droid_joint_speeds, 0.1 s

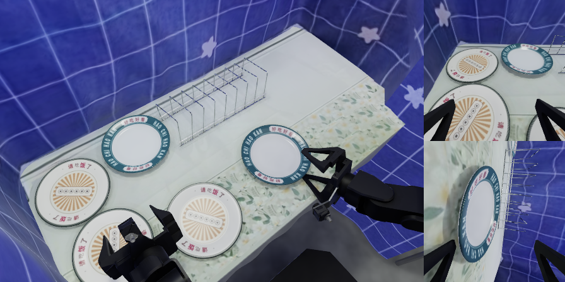R joints 16 29 28 -108 67 6 23, 329 -176 59, 94 17 -30, 30 7 95, 99. L joints -5 -6 1 105 5 0 -31, 436 230 112, 93 0 -36, -1 -100 0, 99. Camera 204 205 707, 42 -32 -85, -60 -80 0

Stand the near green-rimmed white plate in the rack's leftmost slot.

[-0.16, -0.05, 0.00, 0.06, -0.05, 0.12, -0.02, 0.01, 0.00, 0.00, 0.00, 0.00, 0.00, 0.00, 0.00, 0.00]
